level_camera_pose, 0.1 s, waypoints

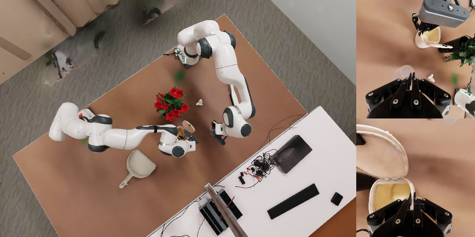R 62 1355 18, 20 96 20, 72 0 -70, 9. L 252 1230 106, -28 95 12, -68 -28 67, 6. Camera 1472, 0 99 14, 100 0 0
R515839254520596520572500430009 L563808277472595512432472567006

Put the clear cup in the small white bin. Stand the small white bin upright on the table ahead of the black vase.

R514839255519596520572501430000 L563808277472595511432472567000
